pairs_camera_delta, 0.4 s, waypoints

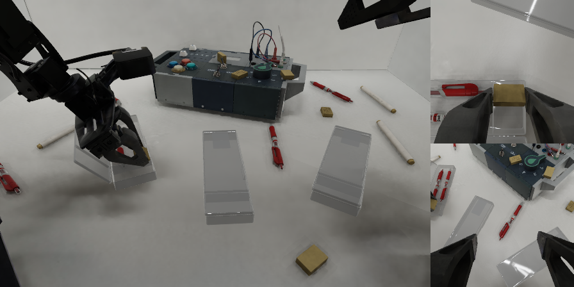R 174 -141 289, -41 21 89, 87 -22 45, 68. L -130 12 421, 43 60 67, 38 56 -74, 32. Camera 312, 0 -81 -59

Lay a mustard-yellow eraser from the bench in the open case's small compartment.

R: position x=+0 y=+0 z=+0 rotation rx=+0.1 ry=+0.0 rz=+0.1 | L: position x=+0 y=+4 z=+3 rotation rx=-0.5 ry=-0.2 rz=-1.6 grip=-32
